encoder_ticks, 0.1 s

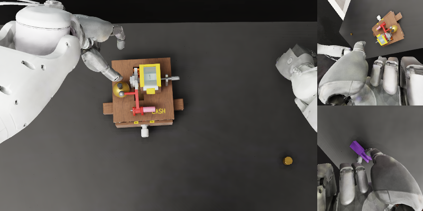R joints 83 -37 -38 42 -114 -8 2, 555 -436 18, 14 -48 -87, -97 -24 -2, 17, tips -47 -79 193, -43 -104 192, -23 -75 100, -5 -78 94, 15 -85 83. L joints 138 -14 -60 76 -29 23 2, 525 57 321, -32 -20 -93, 95 -9 -30, 69, tips -51 60 199, -50 140 199, -17 77 102, 2 78 96, 21 80 84. Camera 260 -6 1026, 23 -3 -97, -11 -99 0
2992,1627,1611,2524,754,1958,2067,17,-47,-79,193,-43,-104,192,-23,-75,100,-5,-78,94,15,-85,83,3617,1893,1360,2911,1723,2315,2073,69,-51,60,199,-50,140,199,-17,77,102,2,78,96,21,80,84

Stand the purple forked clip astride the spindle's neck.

3081,1562,1598,2647,730,2007,2053,0,-47,-79,193,-43,-104,192,-23,-75,100,-5,-78,94,15,-85,83,3617,1893,1360,2911,1723,2315,2073,71,-51,60,199,-50,139,199,-17,77,102,2,78,96,21,80,84
